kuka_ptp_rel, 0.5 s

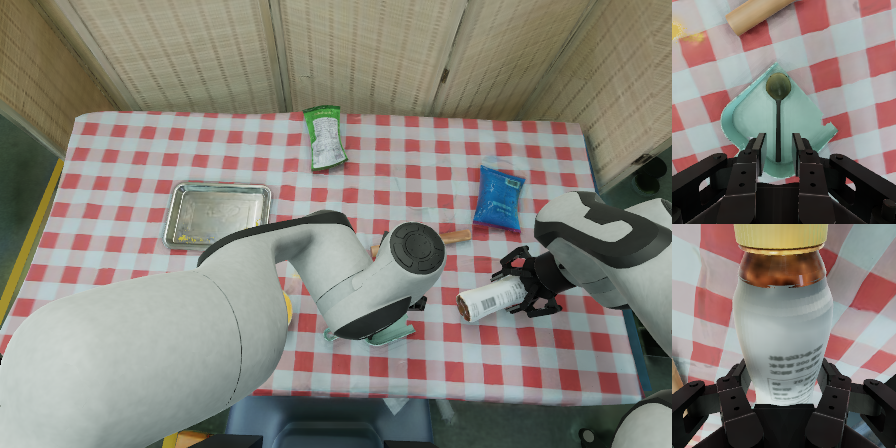R joints -9 15 -15 -134 27 128 -21, 413 -377 77, -15 40 -91, -93 -36 0, 58. L joints -5 18 -39 -130 19 143 -85, 382 -122 110, 0 -1 -100, -31 -95 1, 24. Camera 231 -25 878, 37 1 -93, 4 -100 1

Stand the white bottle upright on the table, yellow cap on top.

R: PTP_REL {A1 0.23, A2 -2.40, A3 -0.42, A4 -0.04, A5 -1.46, A6 -1.94, A7 1.52}
R: GRIP(18.0)
L: PTP_REL {A1 -0.13, A2 0.09, A3 0.15, A4 0.08, A5 -0.01, A6 -0.02, A7 0.00}
L: GRIP(23.6)
